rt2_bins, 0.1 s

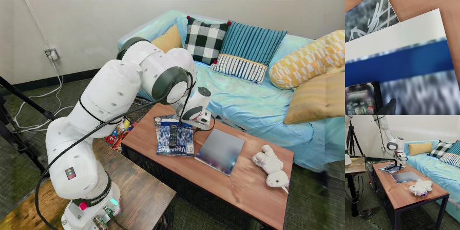R 552 -81 486, -3 15 -99, 28 -95 -15, 80. Camera -65 -383 1369, 57 37 -73, 56 -83 1

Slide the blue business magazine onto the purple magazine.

0 128 128 128 128 127 127 0
